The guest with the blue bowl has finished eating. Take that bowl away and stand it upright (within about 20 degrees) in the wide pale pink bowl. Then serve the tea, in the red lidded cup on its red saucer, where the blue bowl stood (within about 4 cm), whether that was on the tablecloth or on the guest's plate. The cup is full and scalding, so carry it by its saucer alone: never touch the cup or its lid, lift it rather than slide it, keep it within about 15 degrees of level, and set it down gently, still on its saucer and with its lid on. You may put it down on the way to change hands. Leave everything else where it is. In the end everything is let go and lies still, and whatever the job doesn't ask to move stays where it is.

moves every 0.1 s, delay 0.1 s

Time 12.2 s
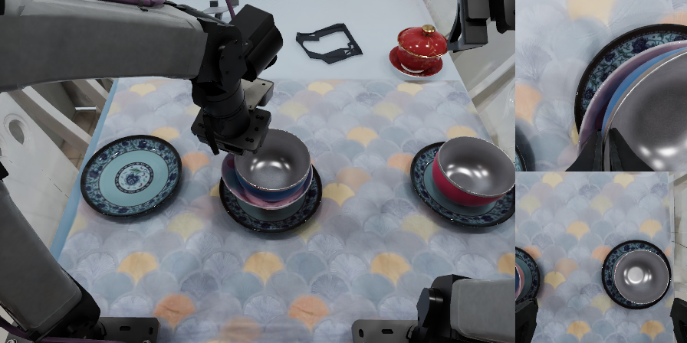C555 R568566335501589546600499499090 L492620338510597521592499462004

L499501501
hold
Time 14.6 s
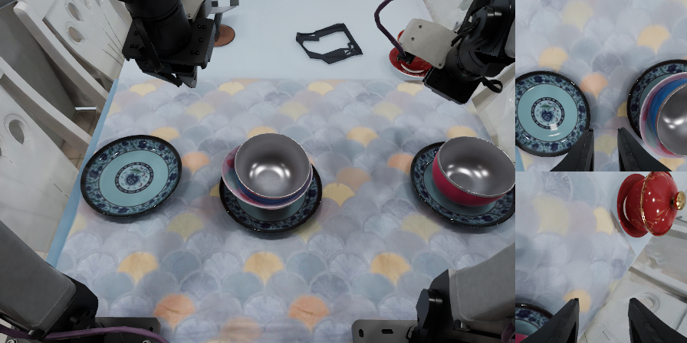C555 R578605368518576563548437562033 L472588347504596527599500485015

R509517538508480481480 L464475505496487501500
R507509529507485487489 L474487501495491501500
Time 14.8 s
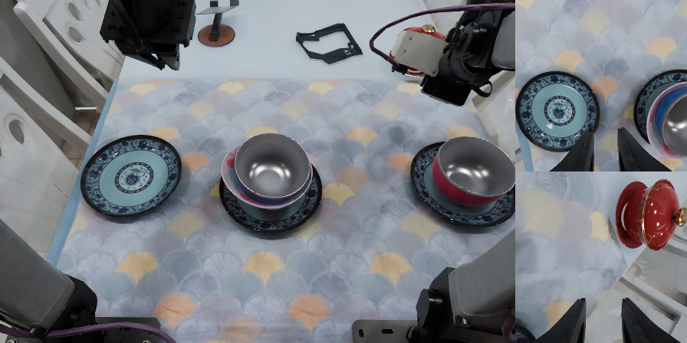C555 R579609373518573566535432565019 L467583349503596529600500492015

R505508527506488490500 L478492499494492501500
R504507525505490492500 L481493498494493501500
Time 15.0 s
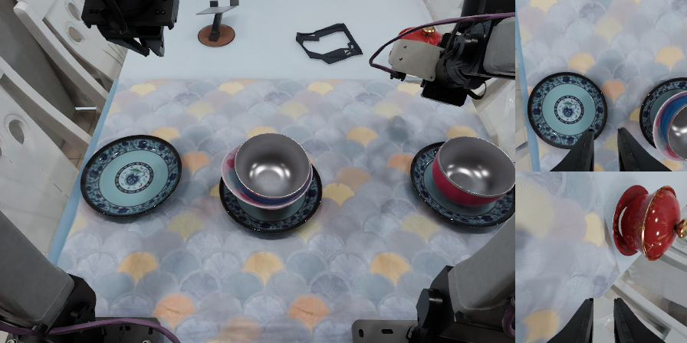C555 R581612376518571568526429566013 L463580351501596528600500497015

R503508522504492494500 L484492500496494500500
R503506521503493496500 L489495498497496500500
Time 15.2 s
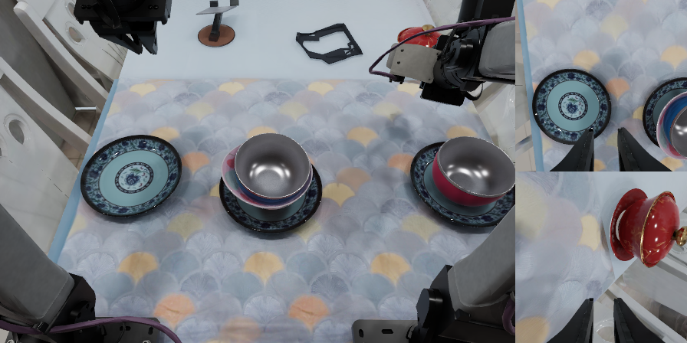C555 R581615379518570569521428567013 L461579352500596527600500499015

R503500522504495497500 L495499495497498500500
R503498523504495498500 L497500495497499500500
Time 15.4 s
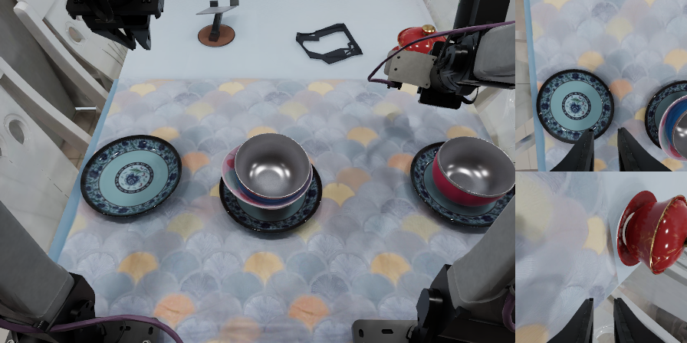C555 R582618380518570569518429568013 L459578352499596527600501501015

R502499520504496499500 L498499496
R502500516503497500500 L498499496
